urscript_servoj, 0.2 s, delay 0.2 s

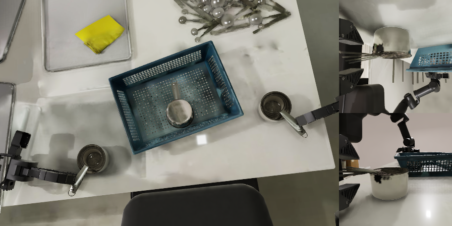R joints -18 -66 39 -72 -49 60 103, 253 -327 58, -24 95 -18, 4 -18 -98, 46. L joints 78 109 11 -81 92 19 -90, 166 340 59, -28 -94 -18, -5 -17 98, 46. Camera 151 -17 857, 21 7 -97, -11 -99 -9
servoj([-0.3224, -1.1549, 0.6891, -1.2501, -0.8481, 1.0509, 1.8022]) # right
rq_move(147) # right
servoj([1.3606, 1.8966, 0.1837, -1.4155, 1.6053, 0.3245, -1.5715]) # left
rq_move(145) # left

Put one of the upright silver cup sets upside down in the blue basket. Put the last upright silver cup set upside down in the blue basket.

servoj([-0.3836, -1.1788, 0.7897, -1.2961, -0.9474, 1.0410, 1.7304]) # right
rq_move(207) # right
servoj([1.3308, 1.8952, 0.1771, -1.4732, 1.5977, 0.3423, -1.5263]) # left
rq_move(207) # left
